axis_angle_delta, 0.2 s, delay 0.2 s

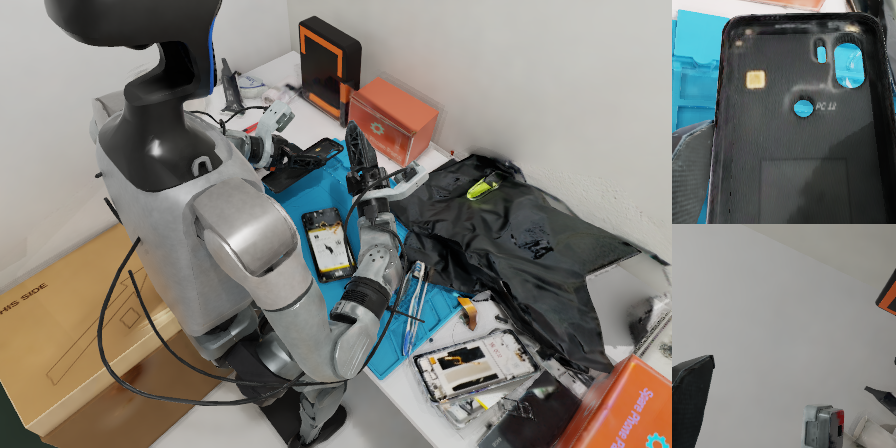R 267 -31 208, 46 76 46, 51 19 -84, 81. L 254 86 84, 83 -30 -48, -14 -93 35, 76. Camera -104 -393 661, 40 45 -80, 75 -66 0

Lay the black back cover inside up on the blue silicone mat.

right position: 0.0 0.0 0.0; rotation: 0.37 -0.31 0.87 0.1; gripper: 8.2
left position: -1.6 1.0 -3.9; rotation: 0.92 0.38 0.13 19.4; gripper: 6.8
